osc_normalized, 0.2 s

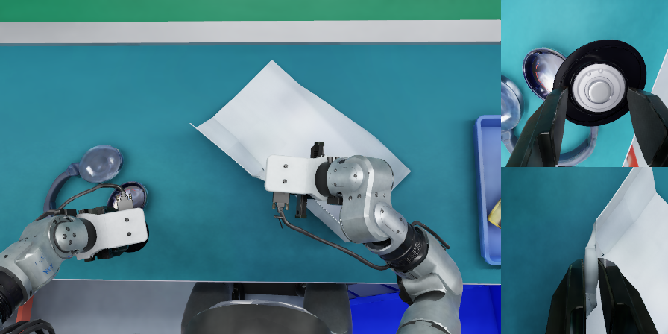R 234 -13 137, 3 61 -79, 100 -5 0, 9. L 142 244 102, 5 -23 -97, -98 -22 1, 44. Camera 171 13 829, 12 3 -99, 4 -100 -2

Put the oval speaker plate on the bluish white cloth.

[-0.026, 0.034, -0.001, 0.001, -0.005, 0.184, 1.00, 0.000, 0.000, 0.000, 0.000, 0.000, 0.000, 1.00]
